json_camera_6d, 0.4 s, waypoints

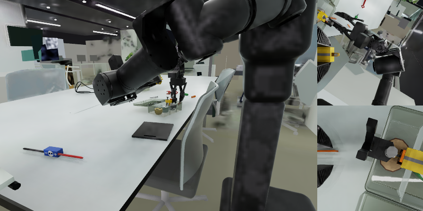R 117 -31 1083, 1 96 28, -91 -11 40, 27. L -9 -109 765, 62 -25 74, 66 -35 -67, 24. Camera 297, -1 -96 -28
{"right": {"position": [0.117, -0.031, 1.083], "rotation": [-0.411, 0.258, -0.874, -0.911, -0.109, 0.397], "gripper": 0.027}, "left": {"position": [-0.009, -0.109, 0.765], "rotation": [-0.421, -0.905, 0.052, 0.659, -0.345, -0.669], "gripper": 0.024}}

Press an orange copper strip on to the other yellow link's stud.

{"right": {"position": [0.110, -0.024, 1.088], "rotation": [-0.410, 0.257, -0.875, -0.912, -0.107, 0.395], "gripper": 0.028}, "left": {"position": [-0.009, -0.109, 0.765], "rotation": [-0.423, -0.904, 0.052, 0.657, -0.346, -0.669], "gripper": 0.012}}
